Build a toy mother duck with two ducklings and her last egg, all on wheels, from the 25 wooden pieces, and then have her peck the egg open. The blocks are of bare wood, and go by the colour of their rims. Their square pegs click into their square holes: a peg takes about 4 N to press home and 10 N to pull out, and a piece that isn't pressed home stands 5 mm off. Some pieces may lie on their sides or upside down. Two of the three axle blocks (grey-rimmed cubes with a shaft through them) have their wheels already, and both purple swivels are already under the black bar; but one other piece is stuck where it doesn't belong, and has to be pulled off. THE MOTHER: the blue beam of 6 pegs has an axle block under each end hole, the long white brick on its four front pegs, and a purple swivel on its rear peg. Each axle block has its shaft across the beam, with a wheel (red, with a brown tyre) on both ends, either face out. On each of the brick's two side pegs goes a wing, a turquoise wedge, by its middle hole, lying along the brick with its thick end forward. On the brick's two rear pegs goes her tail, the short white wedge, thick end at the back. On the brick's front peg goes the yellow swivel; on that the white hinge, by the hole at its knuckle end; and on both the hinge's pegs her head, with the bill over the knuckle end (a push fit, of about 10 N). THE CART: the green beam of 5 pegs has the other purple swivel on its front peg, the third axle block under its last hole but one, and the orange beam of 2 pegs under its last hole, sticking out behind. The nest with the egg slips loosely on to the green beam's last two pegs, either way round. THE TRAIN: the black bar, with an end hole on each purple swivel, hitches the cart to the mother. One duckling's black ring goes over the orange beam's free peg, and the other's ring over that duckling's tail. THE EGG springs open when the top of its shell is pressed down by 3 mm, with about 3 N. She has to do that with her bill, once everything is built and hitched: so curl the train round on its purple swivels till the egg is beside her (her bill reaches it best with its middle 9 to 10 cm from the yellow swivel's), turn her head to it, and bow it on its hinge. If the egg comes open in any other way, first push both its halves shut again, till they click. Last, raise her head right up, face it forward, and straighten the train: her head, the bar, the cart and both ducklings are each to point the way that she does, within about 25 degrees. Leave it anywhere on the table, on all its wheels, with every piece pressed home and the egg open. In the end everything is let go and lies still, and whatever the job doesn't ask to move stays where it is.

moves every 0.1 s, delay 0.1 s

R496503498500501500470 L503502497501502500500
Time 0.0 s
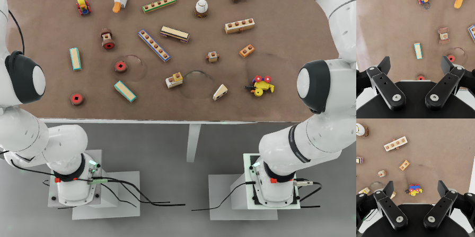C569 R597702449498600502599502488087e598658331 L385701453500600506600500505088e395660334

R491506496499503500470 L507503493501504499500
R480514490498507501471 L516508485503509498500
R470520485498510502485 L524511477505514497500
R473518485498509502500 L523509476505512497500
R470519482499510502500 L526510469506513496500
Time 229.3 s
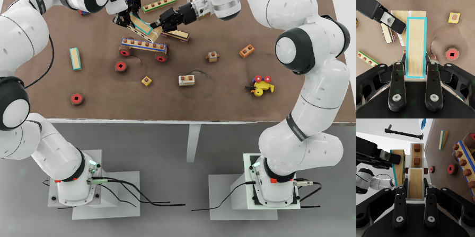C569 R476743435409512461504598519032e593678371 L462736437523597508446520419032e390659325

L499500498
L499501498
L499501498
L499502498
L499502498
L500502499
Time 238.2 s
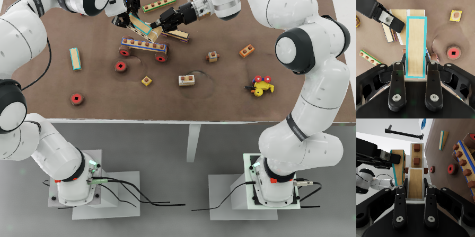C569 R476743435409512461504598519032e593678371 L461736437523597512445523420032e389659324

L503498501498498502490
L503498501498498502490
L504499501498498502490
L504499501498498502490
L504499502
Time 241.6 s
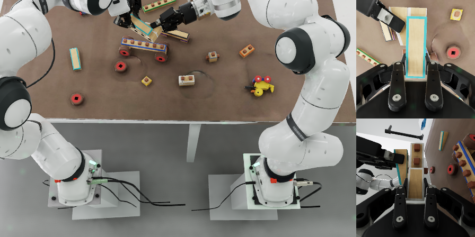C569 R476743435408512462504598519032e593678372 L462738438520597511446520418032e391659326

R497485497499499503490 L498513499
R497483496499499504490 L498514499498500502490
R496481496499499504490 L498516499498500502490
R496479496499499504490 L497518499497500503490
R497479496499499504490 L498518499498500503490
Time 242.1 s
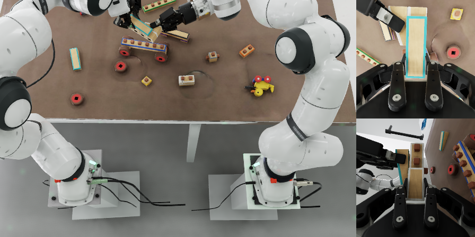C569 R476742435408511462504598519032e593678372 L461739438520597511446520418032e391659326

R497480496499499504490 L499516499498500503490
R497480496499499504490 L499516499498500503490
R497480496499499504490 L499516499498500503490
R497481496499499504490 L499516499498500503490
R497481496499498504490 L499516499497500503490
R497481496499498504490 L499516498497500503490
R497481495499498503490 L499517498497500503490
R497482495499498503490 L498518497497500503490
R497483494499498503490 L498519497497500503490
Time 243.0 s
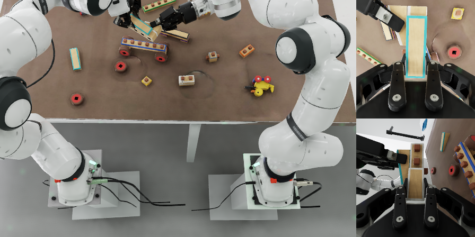C569 R476742435408510462503598519032e593678372 L461738438520597511446521418032e391659326

R497483494499498503490 L498519497497500503490
R497484494499498503490 L498519497497500503490
R497484494499498503490 L498519496497500503490
R497487495499498502490 L498517497497500503490
R498490496 L498514497498500502490
R499493496500499501490 L499511497
R499496497 L499508497
R500499498500499500490 L500506497499500501490
R501502498 L500503498
R501505499500500499490 L500501498500500500490
R502509499 L501498498
R502509499 L501499498
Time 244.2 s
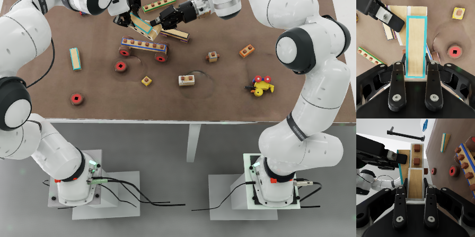C569 R476741436408510462503598519032e593678372 L461737439521597512446522418032e391659325

R502510499 L501499497
R502510499 L501500497
R502510499 L501500497
R502510499 L501500497
R502510499 L501500497
R502510499 L501500497
R502510499 L501500497
R502510499 L501500497
R502510499 L501500497
R502510499 L501500498
R502509500501500497490 L501499498
R502508500501500497490 L500498499
R502507501501501497490 L500497500
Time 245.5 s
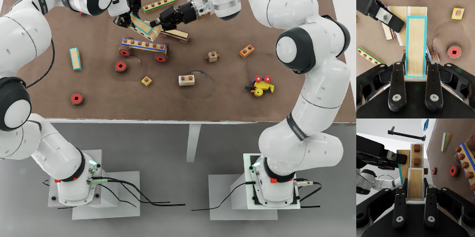C569 R476741435408509462502598519032e594679372 L461738438520597512446521418032e391659325

R502507501501501497490 L500497500
R502506501501501497490 L500497500
R501503501501500498490 L500497500500500500524
R501500500500500500490 L500497500500500500524
L500492500500500500524
L498489499500499500516
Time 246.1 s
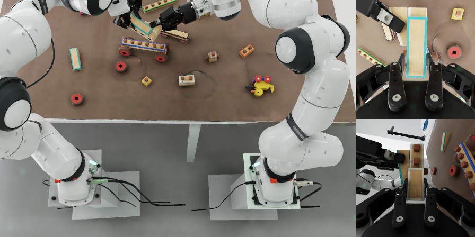C569 R476742435408509462502598518032e593679372 L462737438521597512446521419047e391659325

R500497501 L492481497
R500495501 L488474494
R500495501 L483467493498498501500
R500495501 L480464492498496501500
R500495501 L475475494496492503500
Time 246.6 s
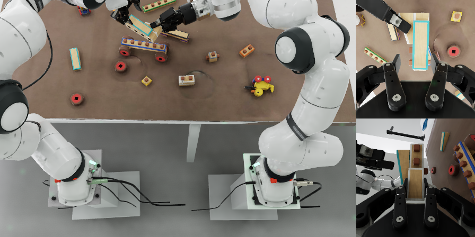C569 R476743435408510462503598518032e593679372 L462728438522597513446523419056e390659324

R500495501 L472486496495487504500
R500495501502499500490 L469504499494482506500
R500496500504499500490 L468516501492478507500
R500497499509496498490 L467524501491475508500
R501498497514494496490 L466528502491474508500
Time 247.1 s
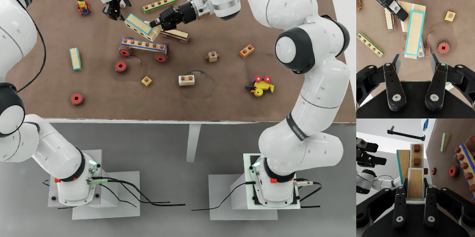C569 R475742436408510462502598521032e593678372 L454722436517598511462517409056e388659321

R501498497519493495490 L466532504491474509500
R499497496522492494490 L466533505490474509500
R498498496524491493490 L467534505490473509500
R497499496525491493490 L467533505490473509500
R497499496526491493490 L467533505490473509500
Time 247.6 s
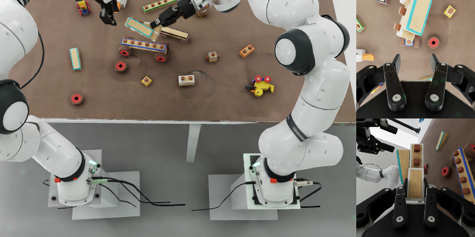C569 R476741435413524457503590544032e592677370 L443729436508600505493505400056e390659323

R498500497526491493490 L466532505490474509500
R499501497526491493490 L466532505490474509500
R500501498526491493490 L466531505490474509500
R501500498526491493490 L466530506490473509500
R501500498526491493490 L466530506490473509500
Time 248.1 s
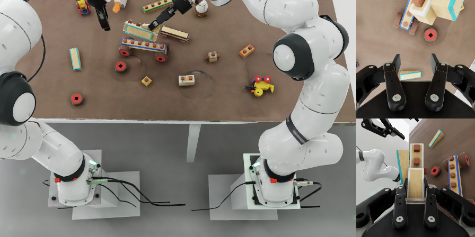C569 R475740433421545458502571570032e589673365 L433738436501600495526495403056e393659326

R502500498526491493490 L466529507490473509500
R502500498526491493490 L466529507490474509500
R502500498525491493490 L465528507490474508500
R503501497525492493490 L465528507489474508500
R504502497526492493490 L465528507489473508500
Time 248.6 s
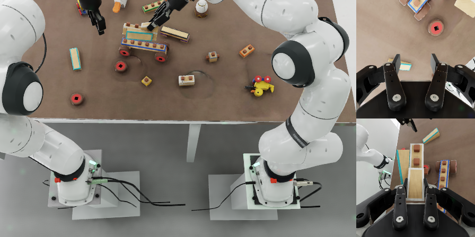C569 R474738433430562466496545589032e586670359 L423746436497599485556490418056e395660332

R505503496526492493490 L467528506489473508500
R507503494526491492490 L469529506489473507500
R507502494526491492490 L470529506489473506500
R507502494526491492490 L471529505489472505500
R507502494526492492490 L472528505489472505500
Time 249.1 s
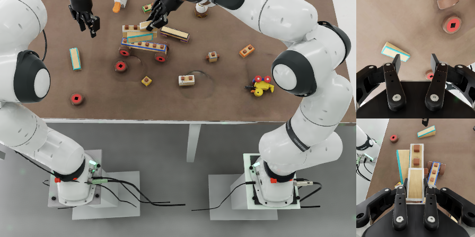C569 R473737433438576480487516598032e584666352 L412754437494597475580490441056e397661339

R507502494524493493490 L473528504488471504500
R508502494523493493490 L474528504488471504500
R509503495518495494490 L474529505489472504500
R509503496514496495490 L474529505489472504500
R509503498508498497490 L475529505489472504500
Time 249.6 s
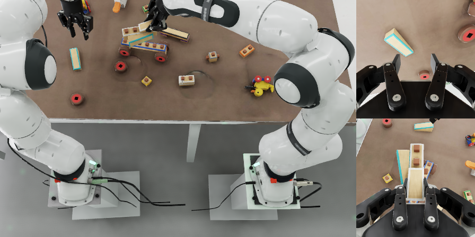C569 R472737432444583495477490597032e583663344 L402762438497593464596492472056e399664348

R509503499505500498490 L475528504489471503500
R508503500503501498490 L476528504489472503500
R508503500502501498490 L478526504490475503500
R507503500 L482523504491479502500
R507502499 L487521503493484502500
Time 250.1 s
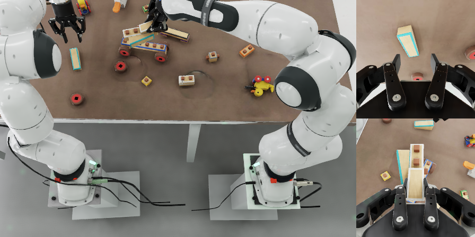C569 R473737432446584498476486596032e583662341 L393770438505590456600497504056e399667356

R506501500 L490519501494487501500
R504500500 L493517500495489500500
R502500500 L494516499495490500500
L494514500496491499500
L495515499496493499500
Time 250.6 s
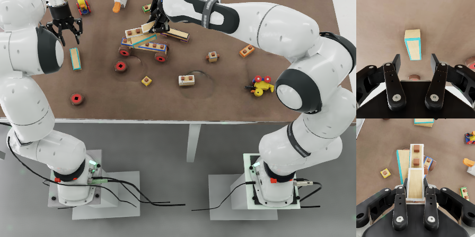C569 R475737431447585500476485596032e584661340 L390774438508588453599500516056e399669360

R498500500 L496516498496494499500
R498500500 L497516498496494499500
R498500500 L498514498497495499500
L498513499497496498500
L498511499498496498500
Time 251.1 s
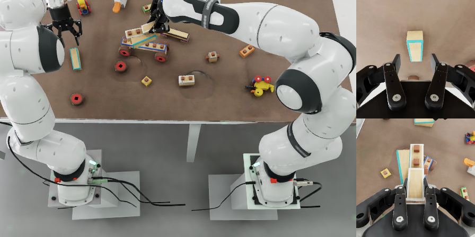C569 R475737431447585500476485596032e584661339 L389775438508587452598501520056e399670361

L498510500498496498500
L498510500498496498500
L498510500498496498500
L498509500498497499500
L498507500
L500504501
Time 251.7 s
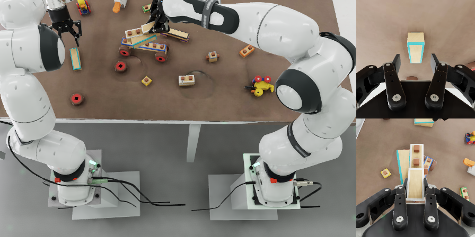C569 R475737431447585500476485596032e584661339 L389778437511587451597500523056e399671362

hold
L501498502
L500497501
L501498500
L501498499
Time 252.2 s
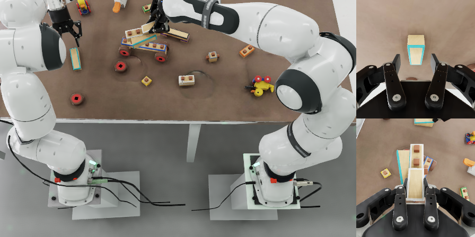C569 R475737431447585500476485596032e584661340 L389778438511586451597500524056e399672363

L501499498
L501499498
L501499498
L500499498
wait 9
L500502498
L500505496
L501511493
L502516490
L502517491
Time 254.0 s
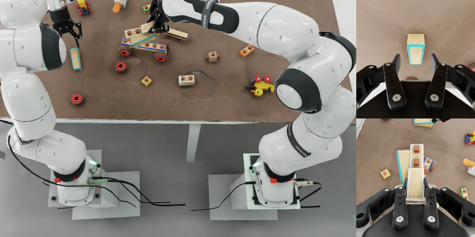C569 R475737431447585500476485596032e583661340 L389779437512586450597500523056e399672363

L502518492
L502516494
L502515495
L502514496
L502512497
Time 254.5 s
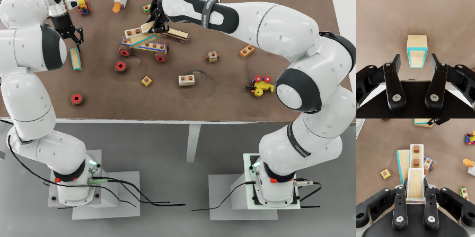C569 R475737431447585500476485596032e583661340 L389784433511585449597501523056e400672363

L503511497
L503511497
L503509498
L503507499503501500500
L502505500503501500500
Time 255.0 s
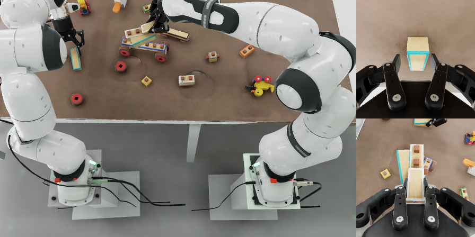C569 R475737431447585500476485596032e583661340 L389786432511585449597501523056e400672363

L502504501503501500500
L502503501
L502503501
L502502500
L502501499
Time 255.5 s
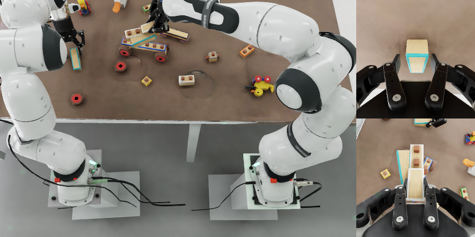C569 R475737431447585500476485596032e583661340 L389788433511586450597501523056e400672363

L501499498501500499460
L500499499500500500460
L499499499500500500460
L499500500500500500463
L498500501500500500468
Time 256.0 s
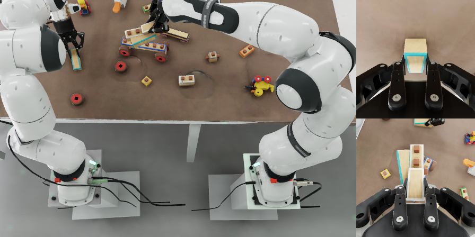C569 R475737431447585500476485596032e583661340 L390787432511586451597500522032e399671362

L498500501500500500468
L498500501500500500468
hold
hold
hold
hold
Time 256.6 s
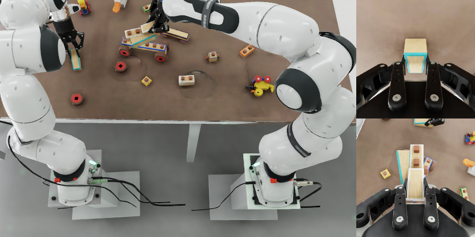C569 R475737431447585500476485596032e583661340 L390788432512586451597500523032e399671362

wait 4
L500496501
L500492501
L500481501
L500470499
R500500500 L503461498497498502490
L506456497494496503490
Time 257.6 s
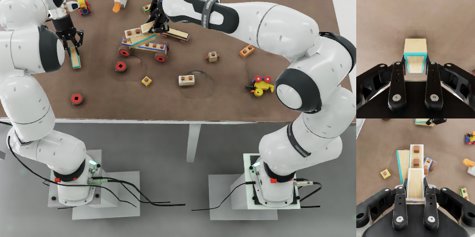C569 R475737431447585500476485596032e583661340 L390784433512587452598499522032e399670361

L514461499490491506490
L520468502486488509490
L526476505482485511490
L531483508480483512490
L534489512478482513490
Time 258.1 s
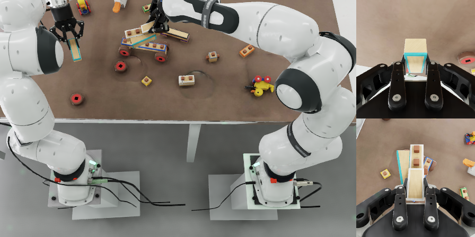C569 R474737431447585500476485596032e583661340 L395769432512582445594507532032e399670361

L538493515478480512490
L540494517477480512490
L540493517478480512490
L540491517478480512490
L540489517478481512490
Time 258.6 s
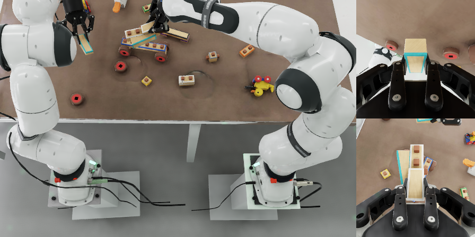C569 R474737431447585500476486596032e583661340 L407764434515570430583530548032e403679373

L539488516478481511490
L538488516478481511490
L538489516478481511490
L538489516478481511490
L538489515478481511490
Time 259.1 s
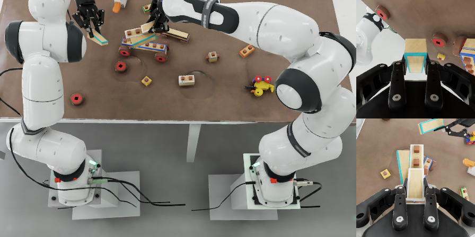C569 R475737431447585500476486596032e583661340 L420758438525554420564553556032e405692384

L537489514478482511490
L536489513478483511490
L536489512478484511490
L536488512478484511490
L536488511478484511490
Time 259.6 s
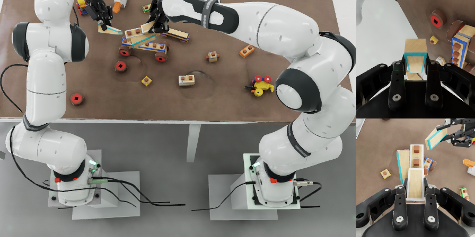C569 R475737431447585500476485596032e583661340 L433752442539539417542573554032e403703391

L536488510477484511490
L536487508477484510490
L536486508477484510490
L536486508477484510490
L538487508477483510490
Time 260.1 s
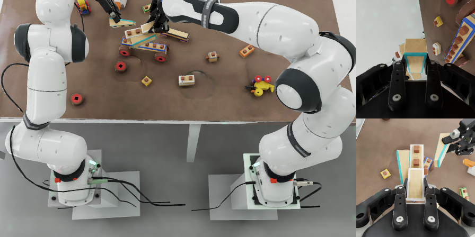C569 R475737431447585500476485596032e583661340 L446747446552526419520589542032e402707394

L538489508478483509490
L530491504483486506490
L528490498485488505490
L527489493487489504490
L525489491488491503490
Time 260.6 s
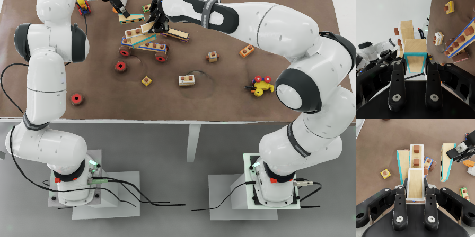C569 R475737431447585500476485596032e583661340 L454745449563518424504596527032e402705393

L522491488490493502490
L519493487492494501490
L516495487493495501490
L514496487494495501490
L512497489495496501490
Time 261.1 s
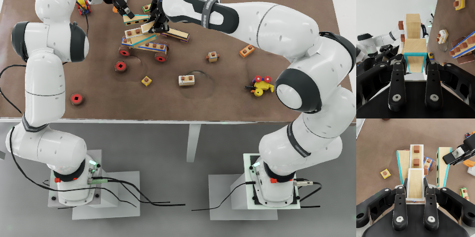C569 R475737431447585500476485596032e583661340 L459743446566515426501598521032e404699389

L511498489496497501490
L510499488496497501490
L509500490497498501490
L507501492497498501490
L506501494498498501490
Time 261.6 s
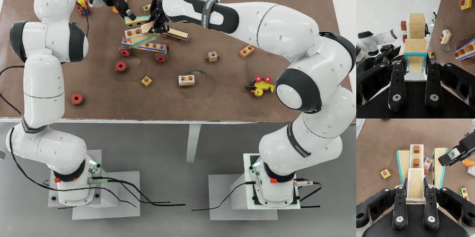C569 R475737431447585500476486596032e583661340 L461743444567514427500598519032e405696387

L505501495
L505501496
L505501496
L505501497
L504500498
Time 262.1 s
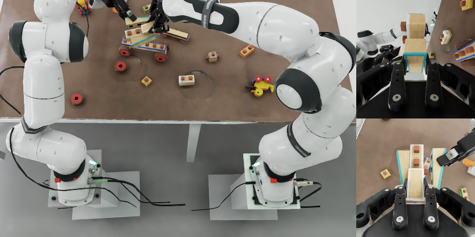C569 R475737431447585500476486596032e583661340 L461743443568514428499598518032e406694386

L503499499
L502498501
L501498502
L501499502
L500499502
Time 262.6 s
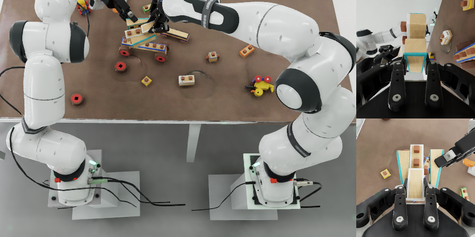C569 R475737431447585500476486596032e583661340 L462743442568514428499598518032e407693385

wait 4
L501501500500501499490
L502502500500502497490
L502502499
L501502499
L501503498
